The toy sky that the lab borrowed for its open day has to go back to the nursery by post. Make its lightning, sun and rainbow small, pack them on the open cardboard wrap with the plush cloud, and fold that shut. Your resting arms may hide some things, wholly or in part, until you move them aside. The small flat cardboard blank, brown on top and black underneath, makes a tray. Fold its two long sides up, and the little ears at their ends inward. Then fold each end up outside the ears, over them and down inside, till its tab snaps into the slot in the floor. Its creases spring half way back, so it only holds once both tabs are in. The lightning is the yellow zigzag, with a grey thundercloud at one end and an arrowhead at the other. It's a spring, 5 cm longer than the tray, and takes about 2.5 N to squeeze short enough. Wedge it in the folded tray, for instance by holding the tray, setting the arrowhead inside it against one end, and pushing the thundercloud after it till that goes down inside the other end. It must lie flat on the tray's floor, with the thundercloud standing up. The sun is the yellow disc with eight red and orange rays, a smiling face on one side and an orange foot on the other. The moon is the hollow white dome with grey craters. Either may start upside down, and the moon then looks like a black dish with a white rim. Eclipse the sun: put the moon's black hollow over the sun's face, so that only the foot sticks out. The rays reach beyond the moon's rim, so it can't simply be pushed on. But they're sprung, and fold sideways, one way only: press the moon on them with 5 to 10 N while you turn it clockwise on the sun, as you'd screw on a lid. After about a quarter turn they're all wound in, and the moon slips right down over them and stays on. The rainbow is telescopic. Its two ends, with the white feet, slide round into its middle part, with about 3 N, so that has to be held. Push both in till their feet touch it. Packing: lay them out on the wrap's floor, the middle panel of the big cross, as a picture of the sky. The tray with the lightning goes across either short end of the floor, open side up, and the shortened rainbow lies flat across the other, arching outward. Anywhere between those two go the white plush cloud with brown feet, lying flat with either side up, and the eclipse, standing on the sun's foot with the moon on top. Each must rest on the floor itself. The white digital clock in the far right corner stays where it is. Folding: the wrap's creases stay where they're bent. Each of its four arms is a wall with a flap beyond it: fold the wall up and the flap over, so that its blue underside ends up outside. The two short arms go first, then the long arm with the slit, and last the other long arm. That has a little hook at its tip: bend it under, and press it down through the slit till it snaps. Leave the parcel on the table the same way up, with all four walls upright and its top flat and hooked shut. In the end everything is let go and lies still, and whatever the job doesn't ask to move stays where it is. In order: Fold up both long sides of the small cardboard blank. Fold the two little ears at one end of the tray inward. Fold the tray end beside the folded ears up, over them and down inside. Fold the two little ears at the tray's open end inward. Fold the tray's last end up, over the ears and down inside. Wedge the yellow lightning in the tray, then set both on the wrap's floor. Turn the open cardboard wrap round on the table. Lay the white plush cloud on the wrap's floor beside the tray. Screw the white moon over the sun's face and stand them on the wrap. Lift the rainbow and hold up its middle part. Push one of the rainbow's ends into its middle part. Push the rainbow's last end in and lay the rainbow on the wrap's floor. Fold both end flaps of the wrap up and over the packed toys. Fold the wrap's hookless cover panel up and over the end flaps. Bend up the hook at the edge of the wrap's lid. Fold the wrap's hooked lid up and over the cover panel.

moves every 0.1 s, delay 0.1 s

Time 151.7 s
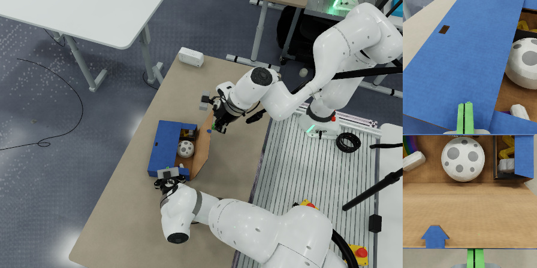C559 R512742401458591505512500599000e645661446 L469775369479545587597500524000e555667272

R474493502 L501506499
R472496503 L501506499
R471497503 L501506499
R474497501 L501506499
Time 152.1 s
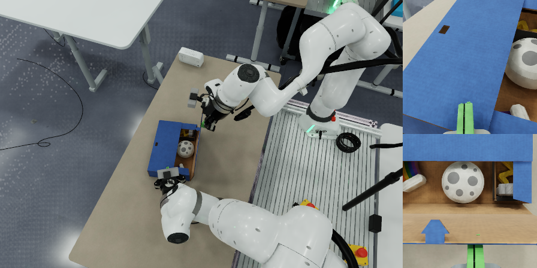C559 R501740402458591505512500599000e634663450 L469775369479545587597500524000e555667272

R472500502499500498500 L501506499
R470501503500500497500 L501506499
R477500502 L501506499
R475505503500501496500 L501506499
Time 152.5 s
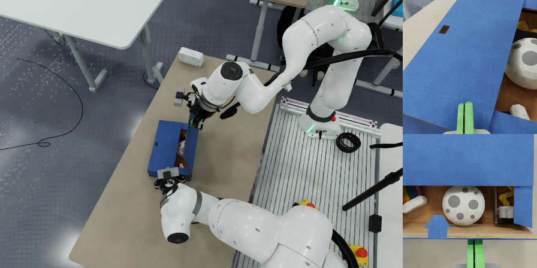C559 R490741403461592504511501599000e620667454 L469775369479545587597500524000e555667272

R474506503500500495500 L501506499
R477505501500500497500 L501506499
R474510503499500497500 L500498488
R476512503501500496500 L499491478
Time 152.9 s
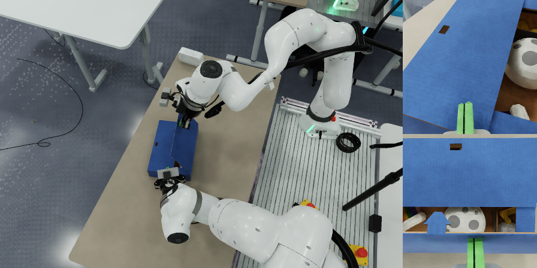C559 R482744405466594504512500599000e608674457 L468775368479545587597501524000e556667272

R479509501500500496500 L500491481
R480513502500500497500 L500488483501501500514
R485511502500500497500 L498489477
R484513501500500497500 L496486470
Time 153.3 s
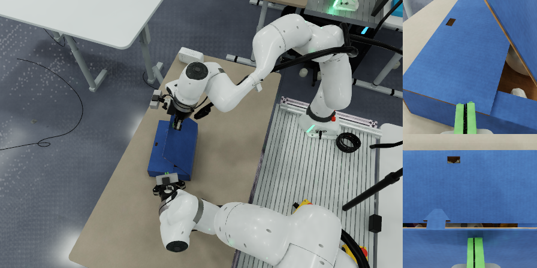C559 R474748405471596503512500599000e599681457 L467771358478546586597501524013e562664271

R482517502500500497500 L499481474501501500534
R485516502500500497500 L499477479500500500532
R485515501500500496500 L498472476500500500529
R489511501 L500482484500501499520
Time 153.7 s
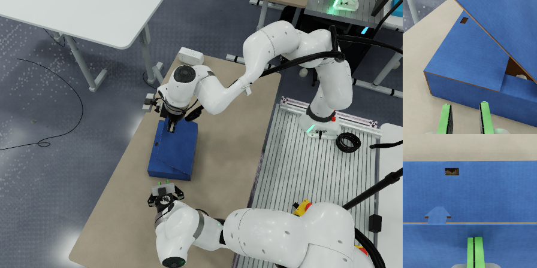C559 R468754406476597502512501599000e593688455 L466762347478545586597501524036e571662272

R489512501501500498500 L500484485501501499540
R489514501501500498500 L498480481501500500540
R486517501500500497500 L498473476500500500540
R488515501 L501481483500501500535
